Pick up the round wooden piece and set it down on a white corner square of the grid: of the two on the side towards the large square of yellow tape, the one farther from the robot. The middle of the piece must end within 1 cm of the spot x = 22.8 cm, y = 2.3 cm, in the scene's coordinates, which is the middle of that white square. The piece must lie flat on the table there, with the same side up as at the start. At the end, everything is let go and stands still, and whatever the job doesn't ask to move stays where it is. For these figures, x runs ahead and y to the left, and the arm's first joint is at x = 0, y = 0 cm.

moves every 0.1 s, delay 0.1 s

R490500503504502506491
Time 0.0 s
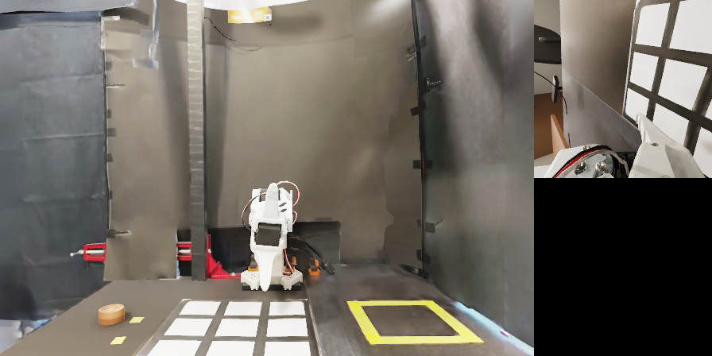C500 R496533360495560420491579560115

R479500506509504512491
R472498507512505515485
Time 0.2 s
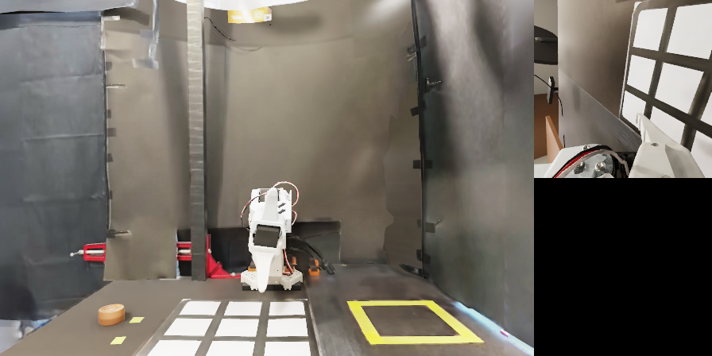C500 R494534361491563423487576563111

R471496507512505515490
R470497508514505513485
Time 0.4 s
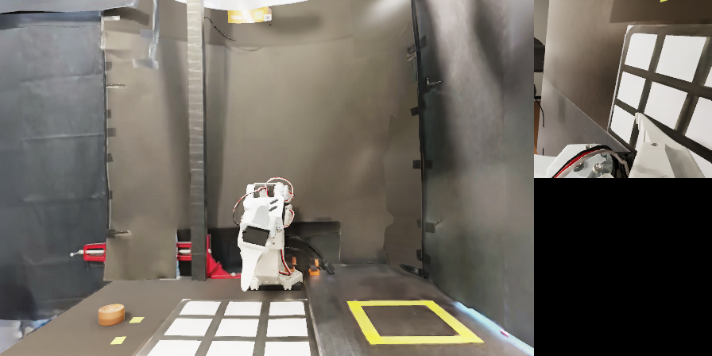C500 R489534362482568429481568571102

R469497508515504512490
R467497509516503510485
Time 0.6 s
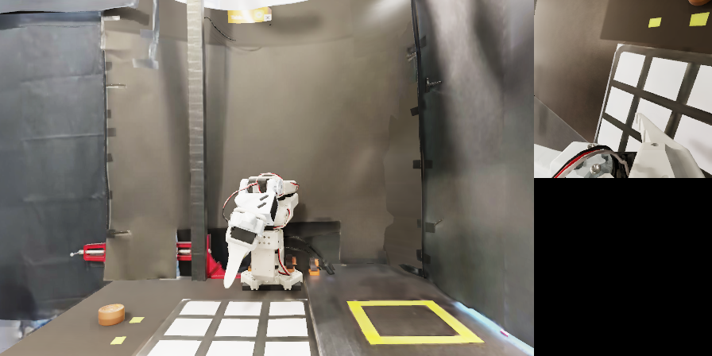C500 R483534364474574438477557579094

R467497509517502508490
R465497509518501506485
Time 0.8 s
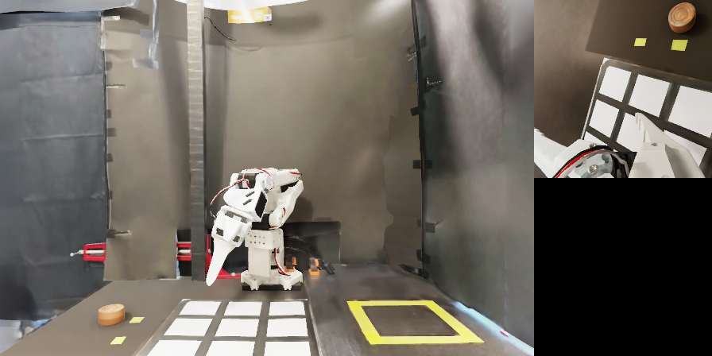C500 R477534366469580449474545586085

R464498509518500503490
R464499510518499500485
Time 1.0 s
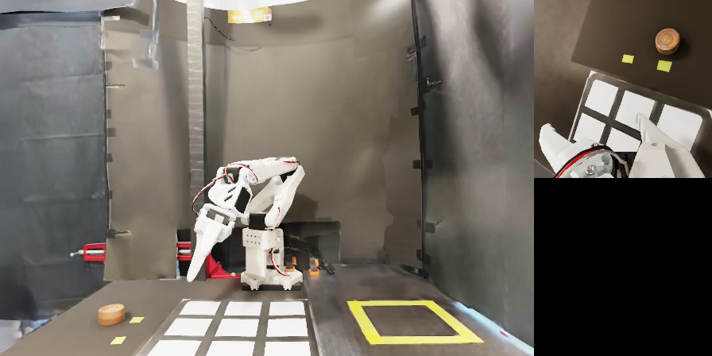C500 R470534368466585459472532590077

R464499511518498497490
R477499507510499498494
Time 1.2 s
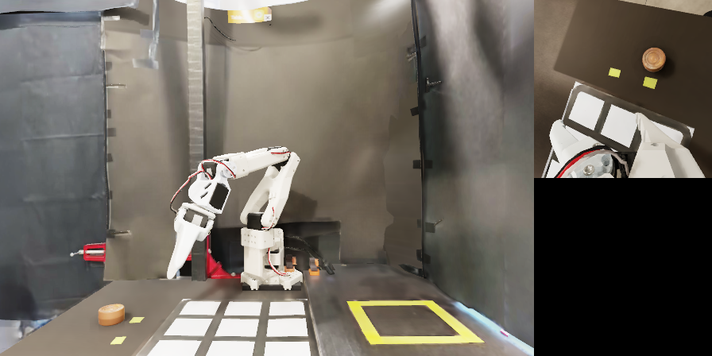C500 R463534370467590470470520593068

R477500507509498496490
R471500509512496494491
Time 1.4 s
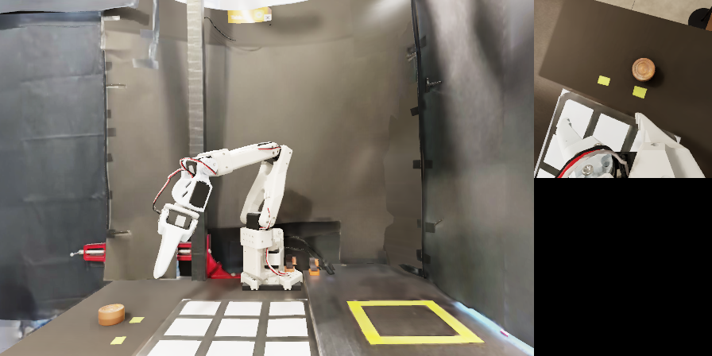C500 R458535371470593477469513594064

R477500507508498495494
R481501506506498495500
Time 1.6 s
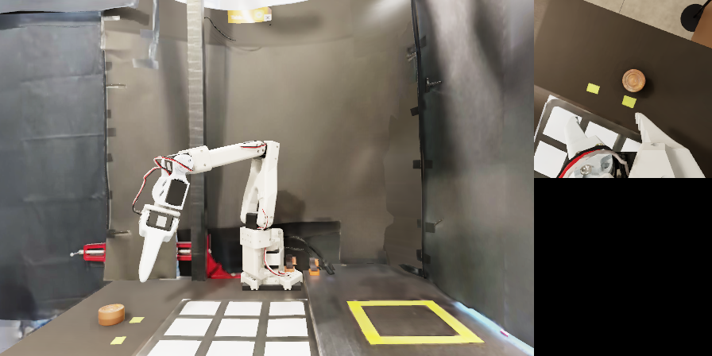C500 R453535372475596484467507594057

R480500506507497494500
R481501506506497494500
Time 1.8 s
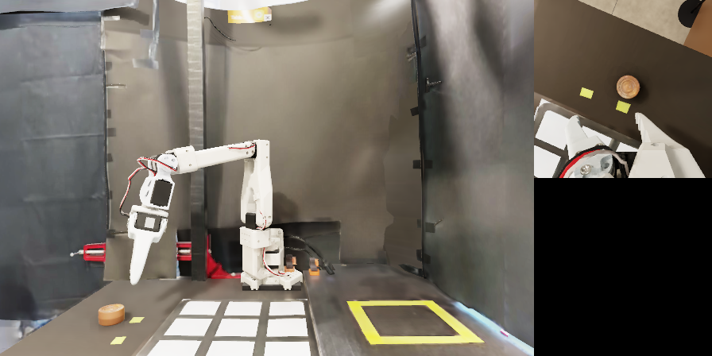C500 R450536373480597489465504594057

R489500504503498498500
R492501504503498496500
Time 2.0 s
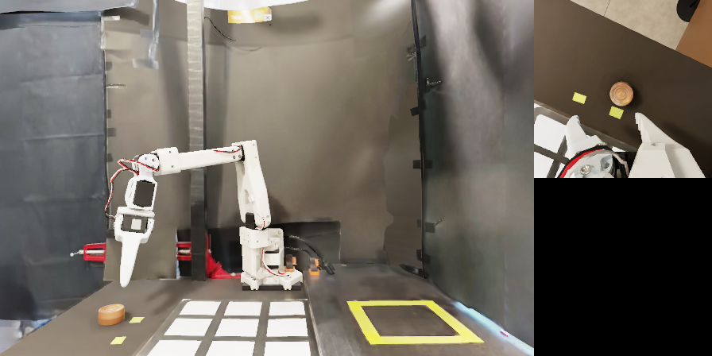C500 R447536374484598492463502593057

R491502503504497495500
R490503503503498495500
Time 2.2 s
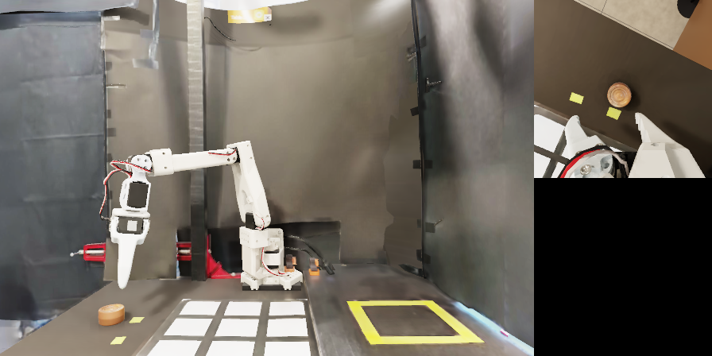C500 R446537374488599494461501592057

R492501503502499497500
R495503503
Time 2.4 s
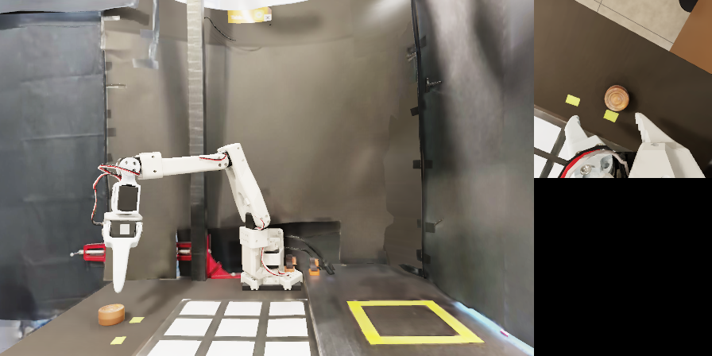C500 R445538375492600497460500592057

R497504502
R498504503
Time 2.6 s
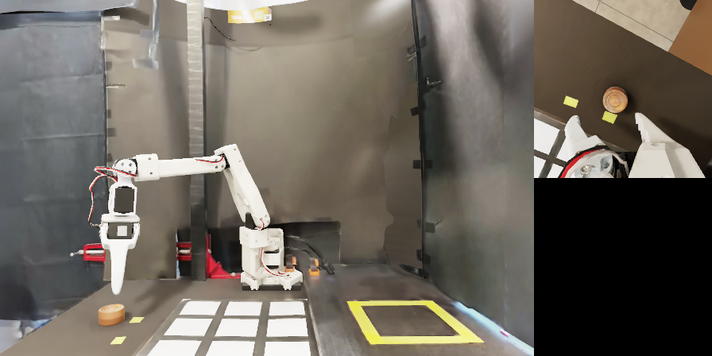C500 R444538375492600497460500592057

R499503502
R501501501
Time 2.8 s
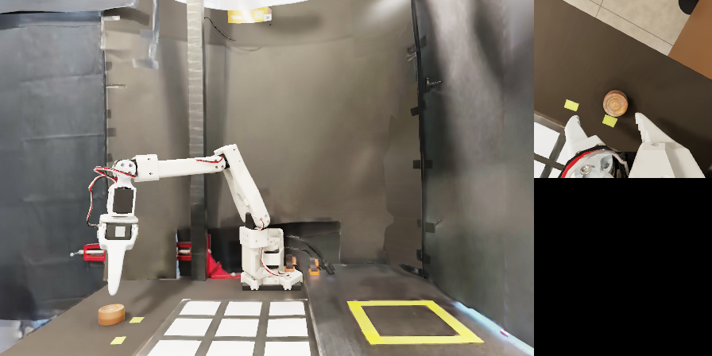C500 R443539374491599496460500591057

hold
hold
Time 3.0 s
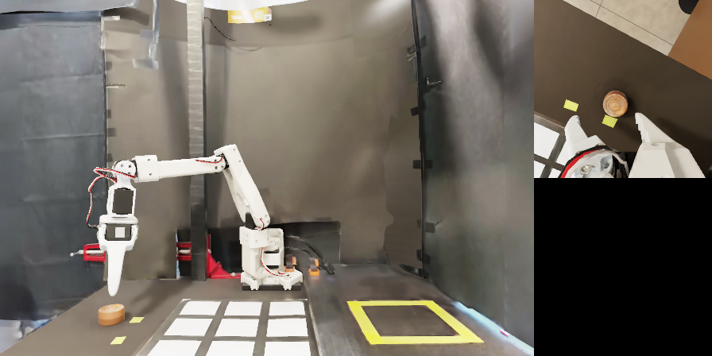C500 R443539374491600496460500591057

R500500502
R500500502
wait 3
R499507503
R498514504
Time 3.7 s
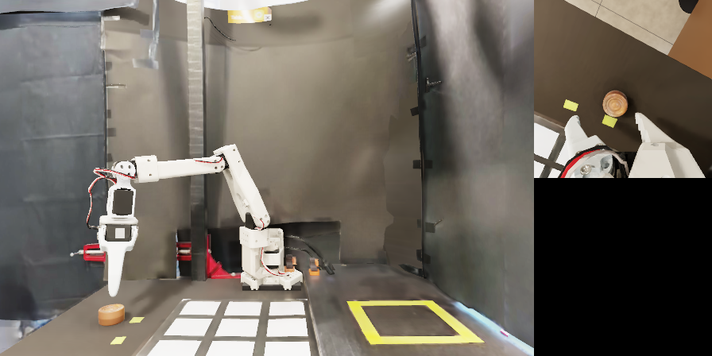C500 R443539374491599496460500591057

R500520505
R501521504
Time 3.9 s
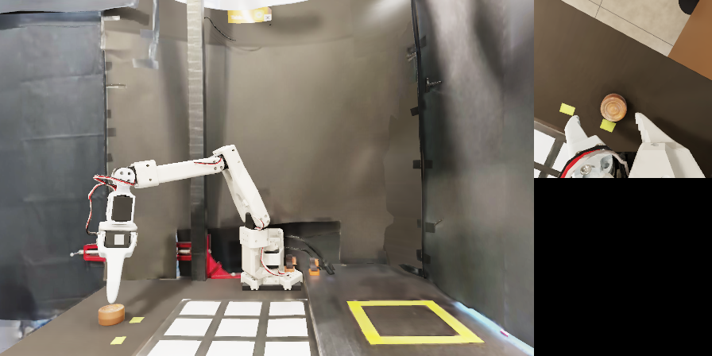C500 R443542375490599496460500592057

R502517503
R502513503
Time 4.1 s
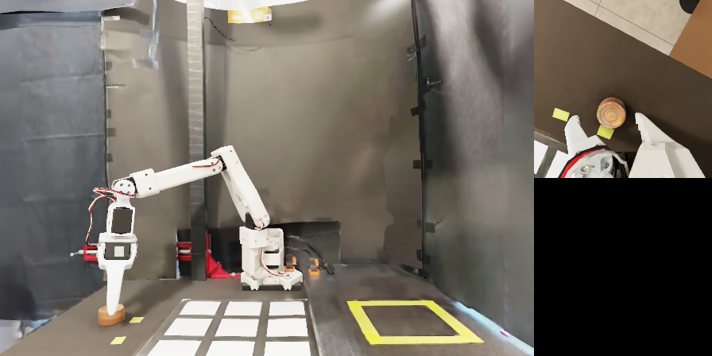C500 R443546375491599496460500592057

R502507502501500499463
R502503502501499499463
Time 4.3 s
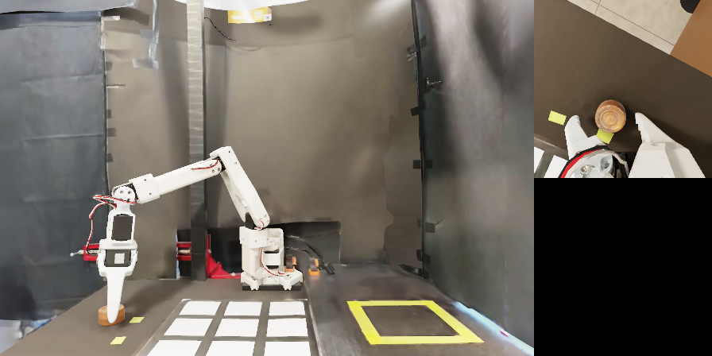C500 R443548375491599496460500592051

R501502502501499499474
R501502502501500499489
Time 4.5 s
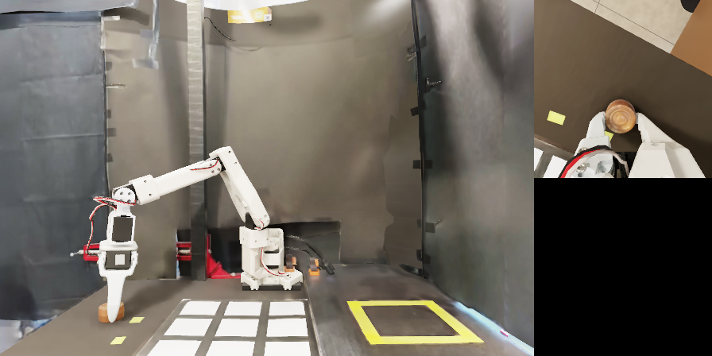C500 R443548375491600496460500591031

R501502502501500499489
R501501502501500499489
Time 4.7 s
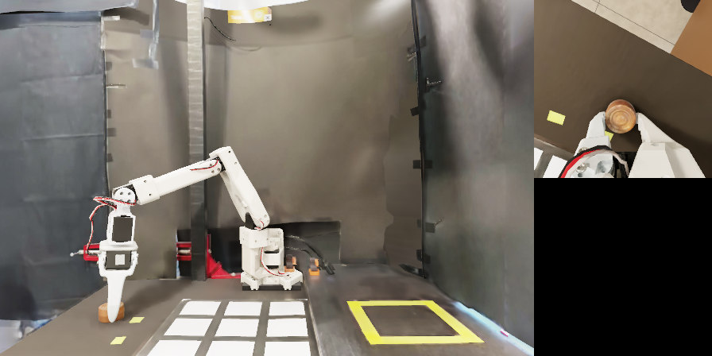C500 R443548375491600496459500591031

R502495501
R503490501500499500490
R507485495500496500490
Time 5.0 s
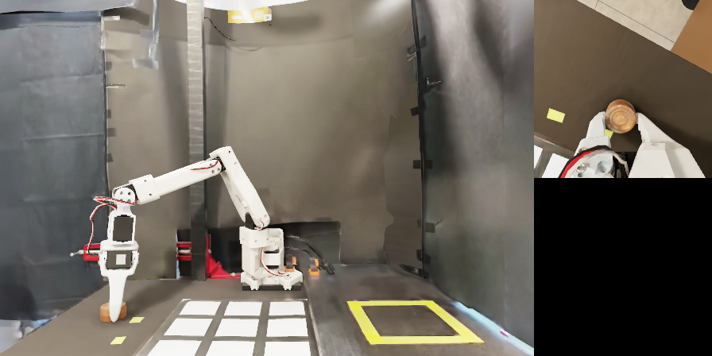C500 R444548375493600497459500591031

R511482489500492501490
R507489493499495501490
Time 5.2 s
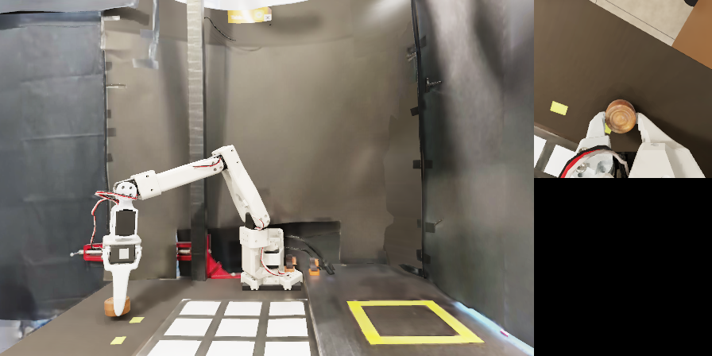C500 R446545375494600498457500590031

R502496499
hold
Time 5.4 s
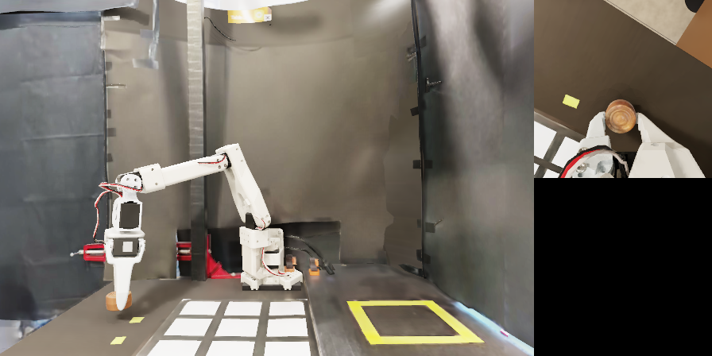C500 R446543373493600497455500589031

hold
hold
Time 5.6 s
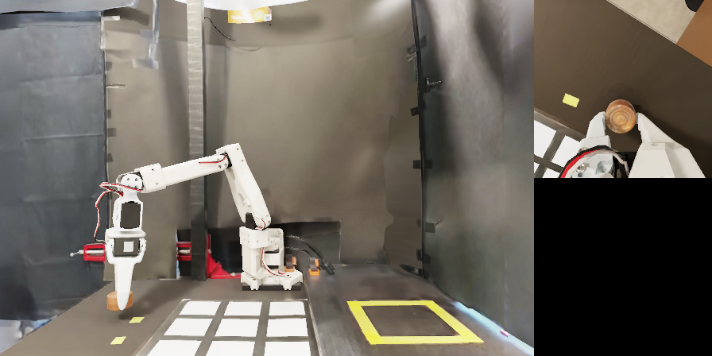C500 R447544373493600497455500589031

hold
hold
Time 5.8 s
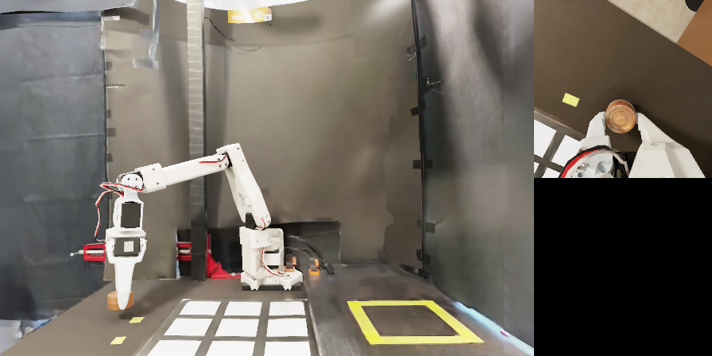C500 R447543374493600497455500589031

hold
R512500495500495500490
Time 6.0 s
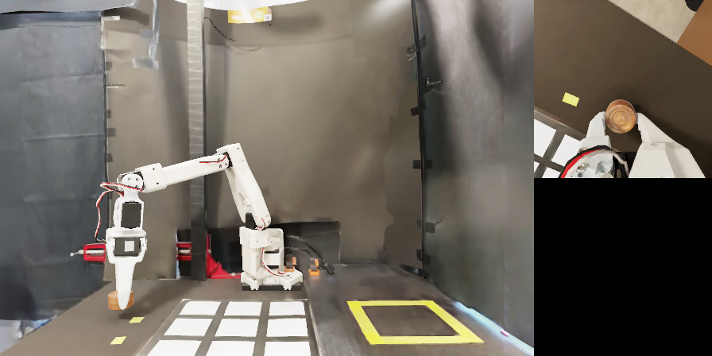C500 R447543374493600497455500589031

R523499490500490500490
R529498486500486501490
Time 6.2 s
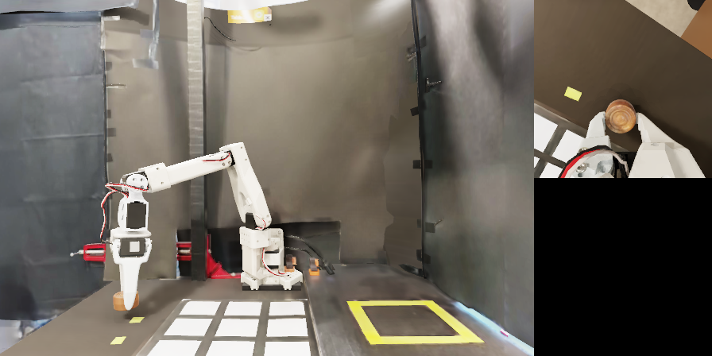C500 R450543373494600497451499587031

R532498485500485501490
R528498486500487500490
